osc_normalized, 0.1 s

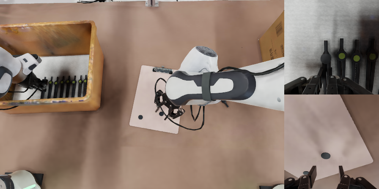R 329 -57 41, -37 34 -87, -64 -77 -3, 48. L 439 519 22, 0 0 -100, 7 -100 0, 13. Camera 134 -24 853, 33 7 -94, 4 -100 -6

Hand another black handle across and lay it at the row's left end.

[-0.003, -0.002, -0.016, -0.001, 0.002, 0.005, -0.09, 0.000, 0.000, 0.000, 0.000, 0.000, 0.000, 0.99]
